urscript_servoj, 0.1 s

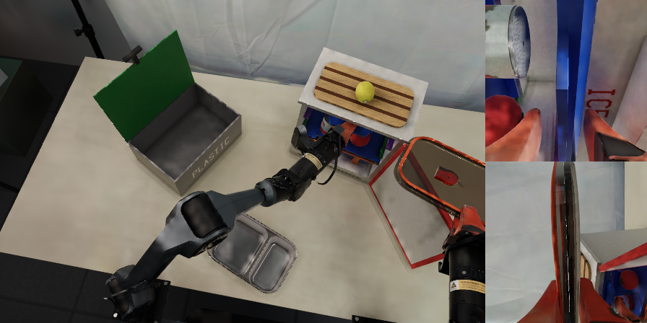R joints 8 31 -43 -20 32 110, 219 -327 375, 96 -18 -22, -22 3 -98, 14. L joints -50 130 -91 -18 -35 -76, 466 -154 213, 80 -60 1, -1 0 100, 31. Camera -19 33 970, 42 7 -90, 17 -99 0
servoj([0.1379, 0.5445, -0.7540, -0.3504, 0.5558, 1.9190]) # right
rq_move(219) # right
servoj([-0.8683, 2.2745, -1.5921, -0.3209, -0.6169, -1.3203]) # left
rq_move(174) # left

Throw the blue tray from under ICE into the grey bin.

rq_move(255) # right
servoj([-0.8704, 2.2761, -1.5986, -0.3458, -0.6157, -1.3082]) # left
rq_move(173) # left
